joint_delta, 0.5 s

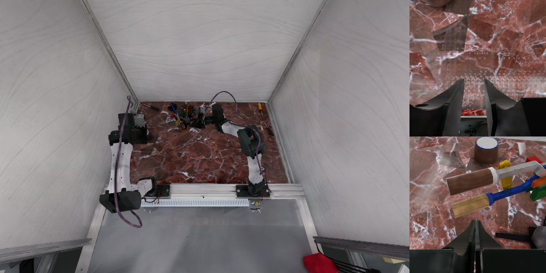R joints 29 121 80 27 -64 -15, 384 80 163, -7 99 -10, 100 7 5, 0. L joints 8 61 69 -63 5 7, 235 335 229, 57 1 -82, 1 -100 0, 21. Camera -178 4 964, 51 -1 -86, 0 -100 1

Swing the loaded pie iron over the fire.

R488585598454423482500 L500500500500500500499
